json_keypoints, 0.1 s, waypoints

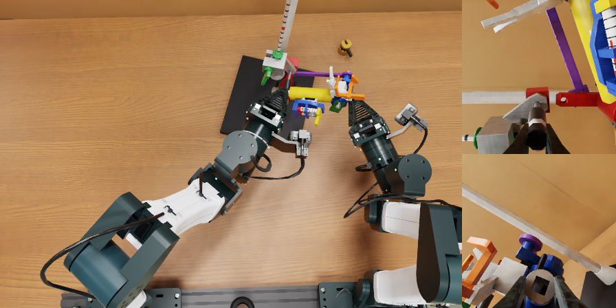R 381 -220 213, 93 34 11, 26 -45 -86, 22. L 390 -70 238, 85 -53 1, 2 2 -100, 12. Camera 34 43 928, 32 -1 -95, -3 -100 0
{"right": {"points": [268.8, -261.3, 199.9, 375.3, -211.0, 230.9, 386.3, -229.6, 195.3]}, "left": {"points": [288.0, -6.9, 236.5, 390.3, -69.8, 221.7, 389.6, -70.4, 253.6]}}

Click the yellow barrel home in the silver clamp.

{"right": {"points": [273.8, -262.9, 203.4, 382.3, -216.6, 227.3, 388.0, -225.6, 210.4]}, "left": {"points": [287.9, -7.0, 236.2, 390.2, -69.9, 227.5, 389.7, -70.3, 247.4]}}
